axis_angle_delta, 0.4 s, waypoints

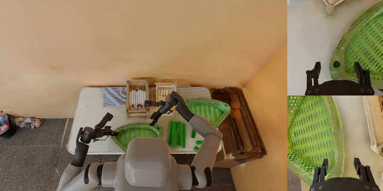R 397 -41 91, -22 48 -85, 95 -10 -30, 56. L 322 227 92, 40 -42 -81, -57 -81 14, 72. Camera -87 22 1259, 52 0 -86, 1 -100 1

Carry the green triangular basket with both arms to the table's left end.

right position: -1.7 1.1 -4.1; rotation: -0.43 -0.19 0.88 1.3; gripper: 5.5
left position: 0.0 -1.1 -4.4; rotation: 0.82 -0.57 0.06 3.8
